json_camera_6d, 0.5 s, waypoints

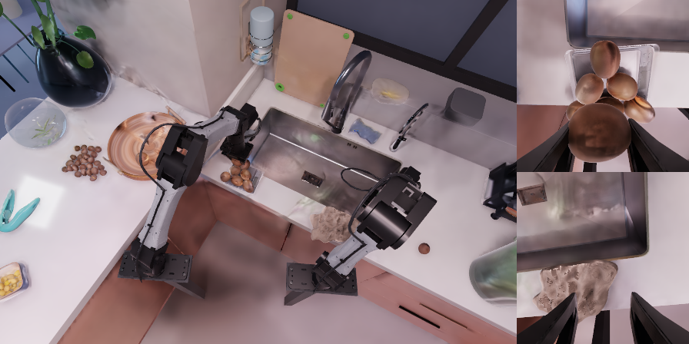R 389 128 1029, 1 32 95, 80 57 -20, 48. L -76 -46 1108, -1 47 88, 91 37 -19, 46. Camera 1094, 2 -46 -89
{"right": {"position": [0.389, 0.128, 1.029], "rotation": [0.599, -0.759, 0.253, 0.801, 0.566, -0.197], "gripper": 0.048}, "left": {"position": [-0.076, -0.046, 1.108], "rotation": [0.418, -0.799, 0.431, 0.908, 0.374, -0.188], "gripper": 0.046}}

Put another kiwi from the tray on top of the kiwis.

{"right": {"position": [0.438, 0.161, 1.025], "rotation": [0.590, -0.751, 0.296, 0.807, 0.563, -0.179], "gripper": 0.047}, "left": {"position": [-0.074, -0.045, 1.114], "rotation": [0.411, -0.808, 0.421, 0.911, 0.373, -0.174], "gripper": 0.044}}
